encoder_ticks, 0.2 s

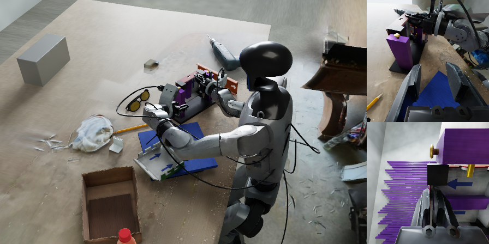R joints -7 -14 10 -19 90 -48 -20, 325 -286 148, 84 -55 1, 1 0 -100, 5. L joints -78 30 -62 34 -53 12 -69, 302 -79 155, -26 -89 -37, -96 25 9, 36. Camera -112 938 1047, 28 -70 -66, -93 -38 0
1974,1887,2161,1831,3071,1497,1820,5,1157,2388,1342,2440,1440,2180,1260,36

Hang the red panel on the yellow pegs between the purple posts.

1981,1887,2163,1824,3068,1496,1814,0,1157,2388,1342,2440,1440,2180,1260,36
